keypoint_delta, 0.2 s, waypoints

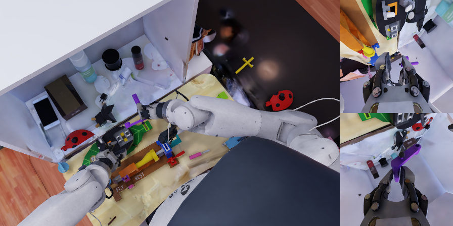R -102 954 312, -69 68 26, -68 -49 -54, 16. L -188 986 182, 18 74 64, -54 -47 70, 28. Camera 1150, 0 95 30, 100 0 0

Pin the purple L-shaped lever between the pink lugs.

R515473526494496493514509517 L500500500498498503502502497
